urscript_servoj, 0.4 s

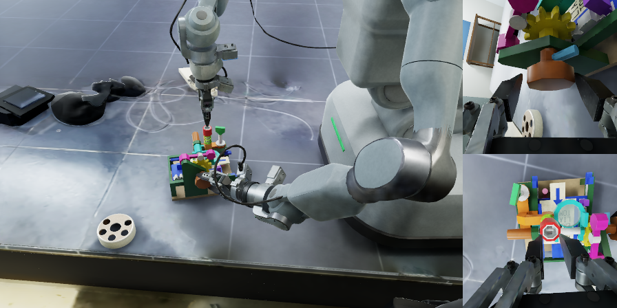R joints 22 67 -87 89 -22 25 -57, 428 -53 215, 1 0 -100, -17 99 0, 21. L joints 43 -46 52 -74 24 -4 -33, 436 97 107, 73 -60 -32, -46 -9 -89, 59. Camera 368 863 873, -1 -76 -65, -100 2 0
servoj([0.3766, 1.1720, -1.5191, 1.5602, -0.3849, 0.4432, -0.9938]) # right
rq_move(202) # right
servoj([0.7519, -0.8016, 0.9132, -1.2867, 0.4155, -0.0635, -0.5753]) # left
rq_move(106) # left

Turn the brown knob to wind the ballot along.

rq_move(204) # right
servoj([0.7479, -0.8154, 0.9127, -1.2712, 0.4152, -0.0649, -0.5721]) # left
rq_move(124) # left
